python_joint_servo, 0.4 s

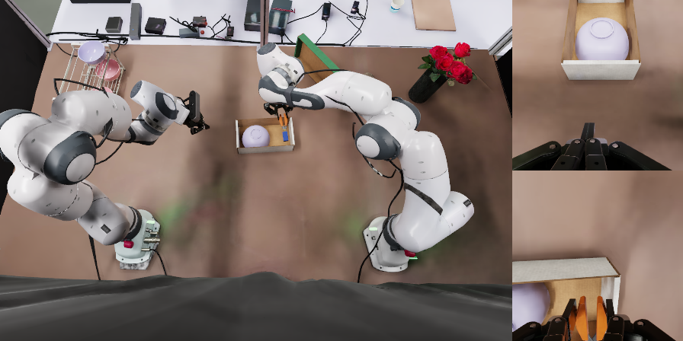R joints 32 50 16 -68 -14 98 42, 496 -83 113, -21 -24 -95, 15 -97 21, 35. L joints -40 3 12 -145 -66 150 115, 424 253 130, 5 -53 -85, -100 -8 0, 0. Camera -147 4 1219, 32 2 -95, 3 -100 -1
right.servo_j([0.550, 0.866, 0.287, -1.193, -0.245, 1.703, 0.735])
right.gripper.move(0.035)
left.servo_j([-0.695, 0.044, 0.203, -2.525, -1.146, 2.616, 2.012])
left.gripper.move(0.000)

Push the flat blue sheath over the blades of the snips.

right.servo_j([0.553, 0.850, 0.283, -1.270, -0.260, 1.787, 0.750])
right.gripper.move(0.000)
